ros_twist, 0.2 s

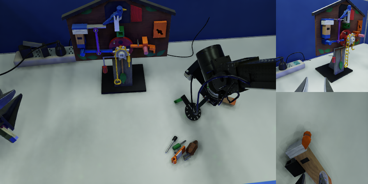R 452 -262 60, 55 -30 -78, 38 -74 56, 16. L 364 270 188, 79 -60 14, -61 -79 -1, 19. Camera -43 22 618, 68 -6 -73, -9 -100 0

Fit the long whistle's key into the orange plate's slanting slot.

right_twist: {linear: {x: -0.068, y: -0.075, z: 0.012}, angular: {x: -0.69, y: 0.70, z: 0.50}}
right_gripper: {position: 0.014}
left_twist: {linear: {x: -0.001, y: 0.000, z: 0.002}, angular: {x: 0.00, y: -0.01, z: -0.02}}
left_gripper: {position: 0.018}
